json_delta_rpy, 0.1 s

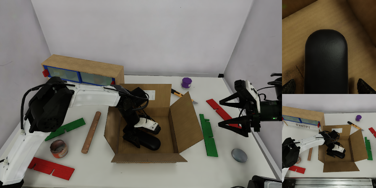R 188 -276 274, 29 86 -42, -94 33 1, 95. L 253 -30 27, -24 -44 -86, -88 47 0, 91. Camera -183 -18 678, 74 0 -67, 2 -100 2

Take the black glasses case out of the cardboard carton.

{"left": {"grip": 0.95}}
